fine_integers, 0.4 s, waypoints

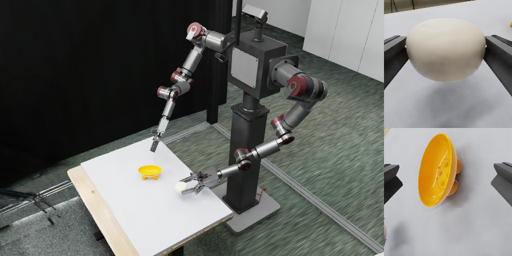R 566 -115 116, 64 31 -71, -27 -77 -58, 82. L 553 175 67, 87 -40 -30, -42 -91 -1, 67. Camera 1247 1303 1346, -46 -68 -56, -83 56 0
56629,-11537,11623,-24408,6300,-7968,8175,55294,17454,6711,22940,-5185,16864,6731

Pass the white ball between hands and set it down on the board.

56914,-11613,11315,-24195,6808,-7998,8219,56366,20533,3177,23038,-5009,16907,2696
